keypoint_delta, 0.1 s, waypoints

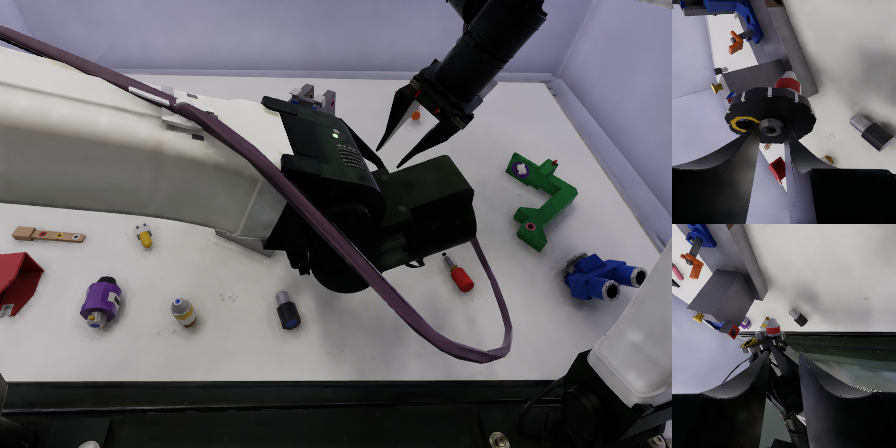R 85 308 385, -45 89 -1, 73 37 -57, 29. L -39 348 304, -10 61 79, 26 78 -57, 24. Camera 483, 2 76 65, 100 -3 0

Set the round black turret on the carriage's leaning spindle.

R500510498506505469484483453 L521508495472451533493484502
